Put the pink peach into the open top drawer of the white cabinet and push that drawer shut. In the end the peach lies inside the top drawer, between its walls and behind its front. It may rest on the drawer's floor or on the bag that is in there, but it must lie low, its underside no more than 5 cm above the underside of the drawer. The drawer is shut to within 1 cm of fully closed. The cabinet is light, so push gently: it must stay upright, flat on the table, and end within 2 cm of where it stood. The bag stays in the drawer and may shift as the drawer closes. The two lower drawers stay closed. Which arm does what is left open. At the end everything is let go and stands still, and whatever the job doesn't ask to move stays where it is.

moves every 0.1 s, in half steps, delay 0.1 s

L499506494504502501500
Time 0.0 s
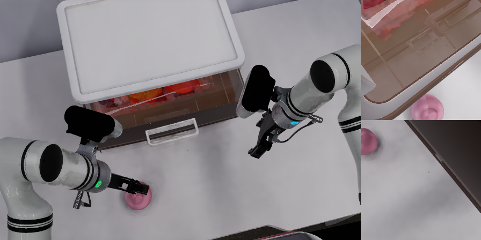C569 R542736327479598501533506594063e579668281 L475728302529595512591477465063e446674241

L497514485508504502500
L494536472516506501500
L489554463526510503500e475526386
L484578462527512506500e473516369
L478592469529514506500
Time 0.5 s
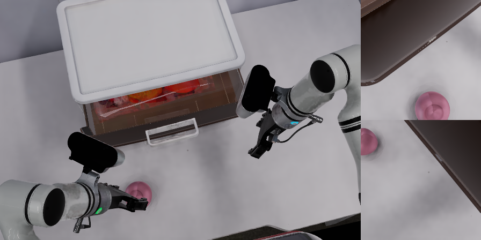C569 R542736327479598501533506594063e579668281 L472742295528592528586489451063e445677224

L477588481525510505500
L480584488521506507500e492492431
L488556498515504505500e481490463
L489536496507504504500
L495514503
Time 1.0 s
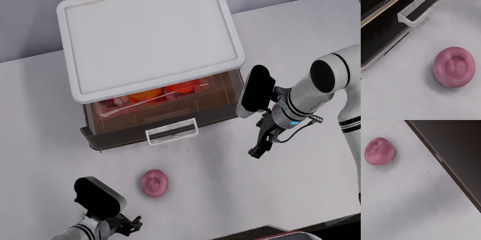C569 R542736327479598501533506594063e579668281 L469757293526588539583500445063e443677208

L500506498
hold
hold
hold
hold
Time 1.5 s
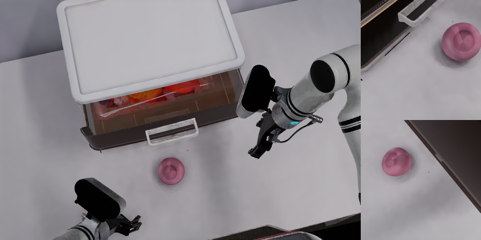C569 R542736327479598501533506594063e579668281 L469757293526588539583500445063e443677208

L509500504505500497500
L518500510508500493500
L540502523515498489500
L556502536522498484500
L563502538524498483500e494498501
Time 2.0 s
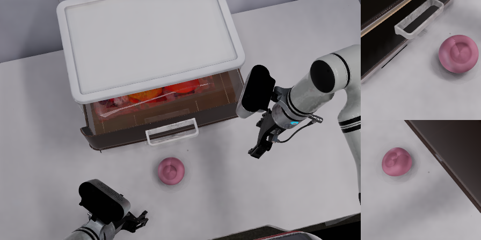C569 R542736327479598501533506594063e579668281 L478758299533580550583500445063e445677207

L559500541524498483500e482496508
L538500531519500490500
L522498523512498492500
L514498511505500495500
L503498505
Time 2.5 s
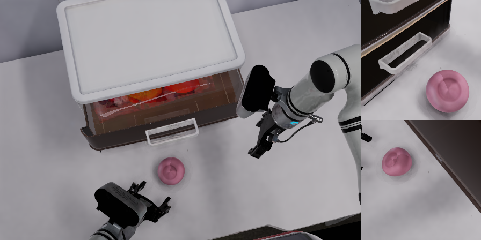C569 R542736327479598501533506594063e579668281 L486758304539570559583500445063e444677208

hold
hold
hold
L506498511
L512498521
L526496540
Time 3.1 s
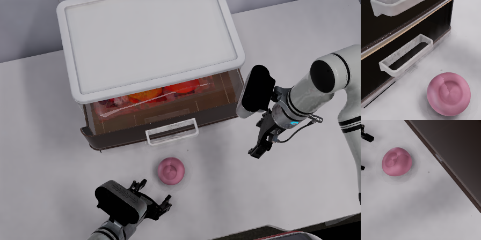C569 R542736327479598501533506594063e579668281 L488758307539570559584500445063e445677212

L536494553
L538496551e509506553
L534504544e501500553
L515516526
L508520512
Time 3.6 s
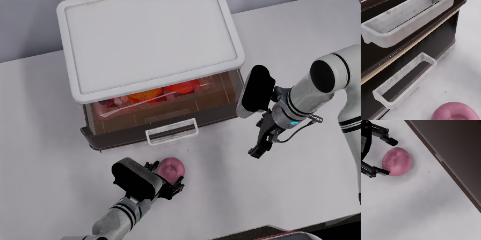C569 R542736327479598501533506594063e579668281 L494760317539570559583500445063e447678221

L504522501
L503516503
L502510500e485494515
Le485494511
L498500502502502502487
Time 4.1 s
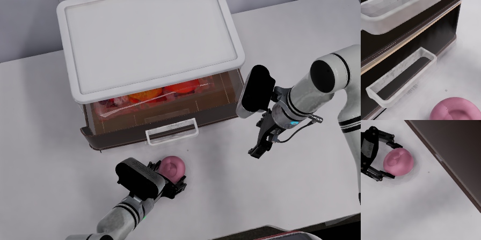C569 R542736327479598501533506594063e579668281 L495763317539570559583500445061e446678225

L500500502500500500487
L500500500500500500492
hold
hold
hold
L500500500500500500506
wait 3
L502488492
L503478484
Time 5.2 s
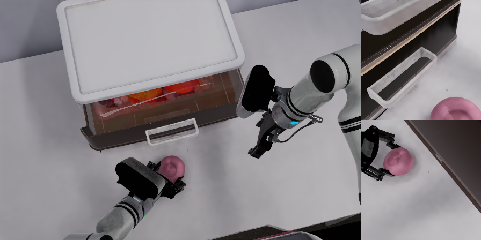C569 R542736327479598501533506594063e579668281 L495762317539570559583500445054e446678222

L502458472494494501500
L500440459485490501500
L496420452481484502500e519502451
L492412443475480501500e509498469
L486406450476482505500
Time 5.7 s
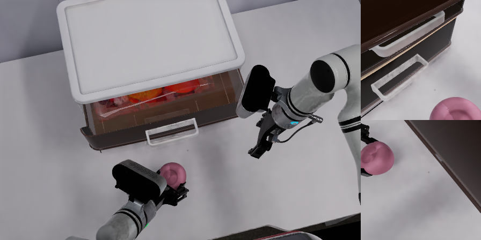C569 R542736327479598501533506594063e579668281 L495744306533578554589492456054e451679215

L484406460474478505500
L482402478472474504500e511504582
L482398490472472504500e504494626
L479396504476474507500
L480398508476474507500
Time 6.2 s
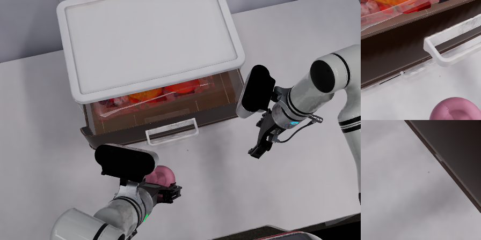C569 R542736327479598501533506594063e579668281 L488718301517591539598488485054e453675234

L483398511476474507500e498426661
L481400510476472509500e419368669
L469400520481474514500
L460398526480476516500e446334611
L468416546485482511500
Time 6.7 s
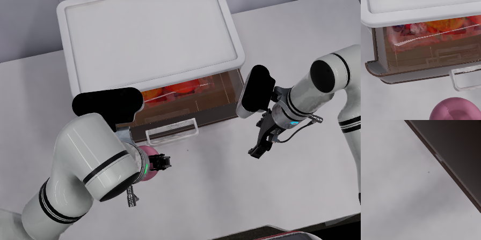C569 R542736327479598501533506594063e579668281 L481693305501598521599496516054e447651269

L473434562490486508500
L483462550495490503500
L492482537e485450511
L496496518e483466505
L499496506
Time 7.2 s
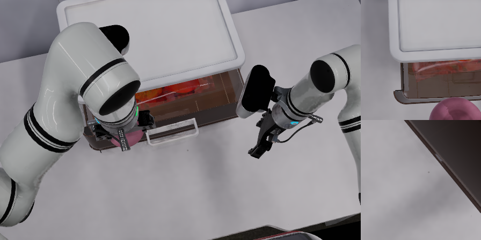C569 R542736327479598501533506594063e579668281 L477684316496598517597500523054e445632277

hold
hold
hold
L499502516496500499500
L497506532
L493520552492500498500
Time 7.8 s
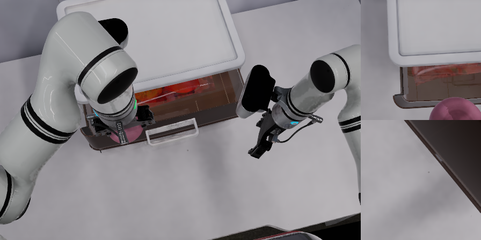C569 R542736327479598501533506594063e579668281 L476686320497599514598500522054e446629278

L490532565488500498500e528462514
L493548541490496498500e521486508
L501556516494498499500
L502566498494502499500
L501564496494500499500
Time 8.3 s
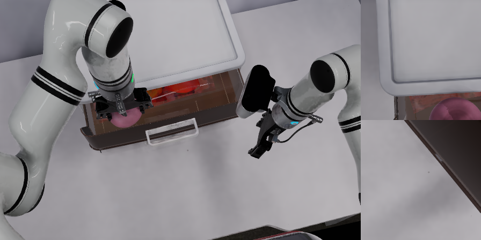C569 R542736327479598501533506594063e579668281 L475697328498600508598500522054e449628279

L502558492
L501552494
L501542496
L501534496
L501518496498500500514
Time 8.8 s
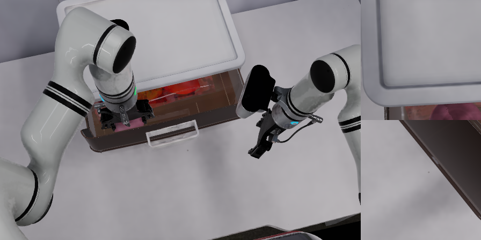C569 R542736327479598501533506594063e579668281 L476709328499600506597500523055e450634278

L499508496498500500509
L500504498498500500506
hold
hold
hold
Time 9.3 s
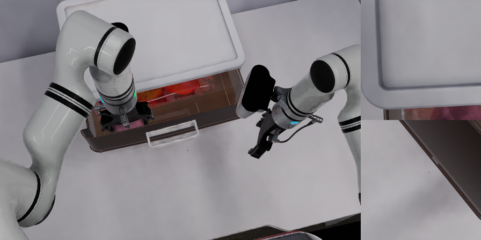C569 R542736327479598501533506594063e579668281 L475710327499600505597500523062e450635278

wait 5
L502498490
L504498480
L501494478
L500488480
L499458487502500502500
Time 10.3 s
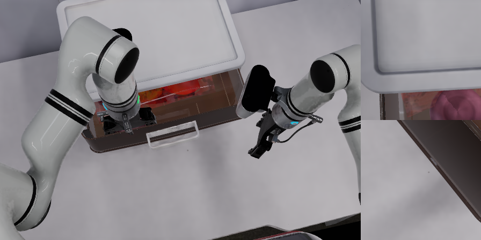C569 R542736327479598501533506594063e579668281 L477707323499600505597500523062e448635277

L497434495504502501500
L498432500510502502500
L497442493513500505500
L501464488513500505500
L499484485514500503500
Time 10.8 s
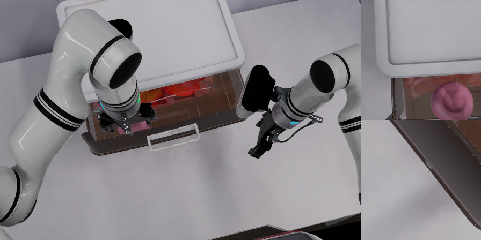C569 R542736327479598501533506594063e579668281 L478694321497599515598500522062e445633277

L494496491508500502500
L492500498
L494500501
L496500501
L496500501
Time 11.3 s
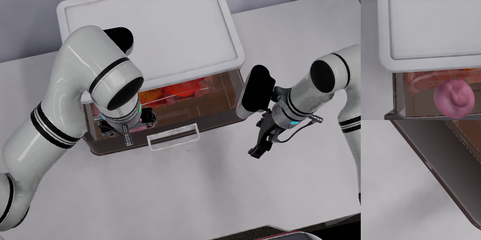C569 R542736327479598501533506594063e579668281 L478694320497599517598500522062e443634276

L496500501
hold
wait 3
L496500491504500501500
L492502480508500502500
L484508460515500505500
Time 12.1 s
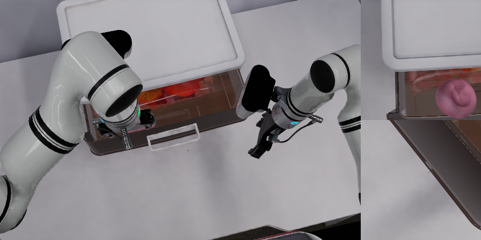C569 R542736327479598501533506594063e579668281 L477694318496598520597500522062e441636274

L481510447523500507500
L486534460523502507500e458526469
L492556482522502505500e466528468
L493548513518502504500
L493536531512500502500
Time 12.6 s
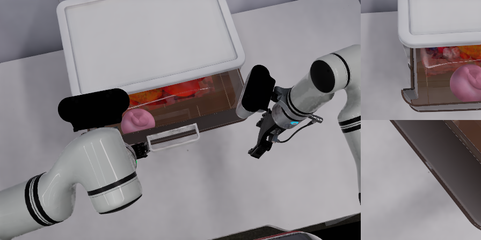C569 R542736327479598501533506594063e579668281 L473703311490592539597501523062e433642268

L494518548506500499500
L489508553
L487498561
L487496561
L489496559
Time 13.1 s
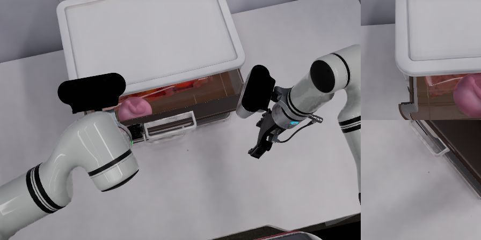C569 R542736327479598501533506594063e579668281 L469705326490591540598501522062e433642268

L489498559
L492498549
L494496538
L497496526
L499496522
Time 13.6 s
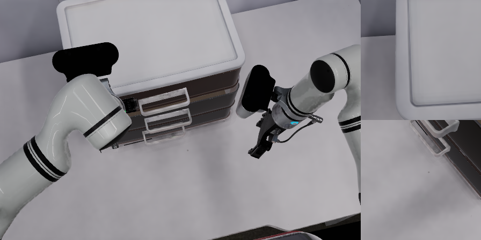C569 R542736327479598501533506594063e579668281 L467705335490591541597500523062e434640270

L501498515
L503498507
L503498505
L503498505
L503498505
L503498505
L503498503
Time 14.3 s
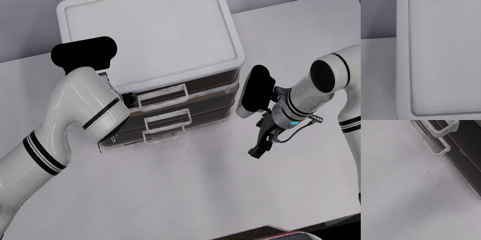C569 R542736327479598501533506594063e579668281 L467705337490591540597500523062e435640270

L503498503
hold
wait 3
L503498486
L506496473
L509500439
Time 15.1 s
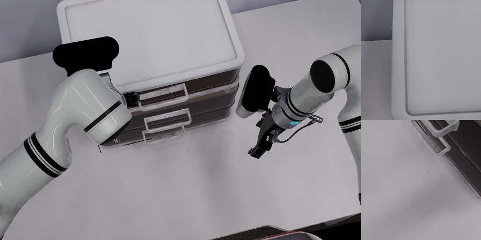C569 R542736327479598501533506594063e579668281 L469704335492590542598499522062e434640270

L510500416
L507502428
L500502451
L498504473
L495506485
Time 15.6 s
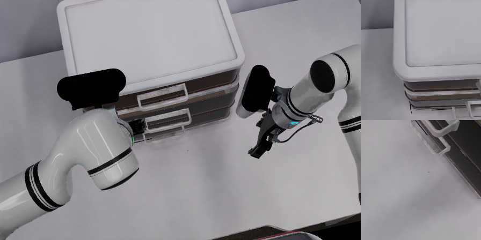C569 R542736327479598501533506594063e579668281 L472703322491590542598499522062e432642268

L494506491
L496506491
L495506493
L495506493
L497504493
L497502495
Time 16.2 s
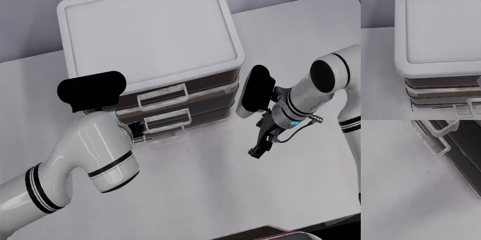C569 R542736327479598501533506594063e579668281 L471703322491591541597500522062e432642268

hold
hold
hold
hold
hold
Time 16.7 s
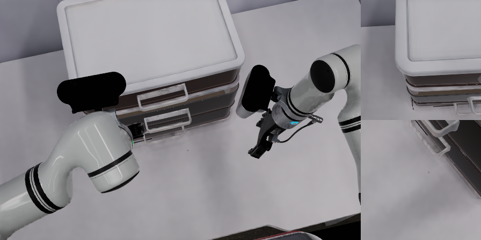C569 R542736327479598501533506594063e579668281 L471703321491591541597500522062e432642268

hold
hold
hold
hold
hold
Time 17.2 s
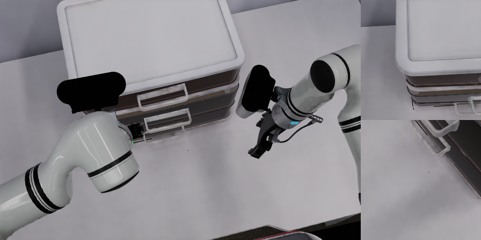C569 R542736327479598501533506594063e579668281 L471703321491591541597500522062e432642268

hold
hold
hold
hold
hold
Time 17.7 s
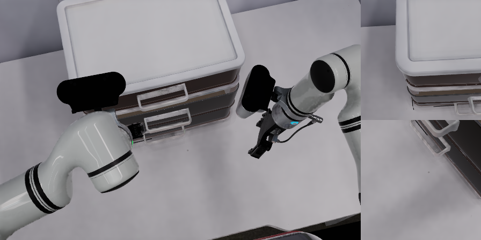C569 R542736327479598501533506594063e579668281 L471703321491591541597500522062e432642268

done
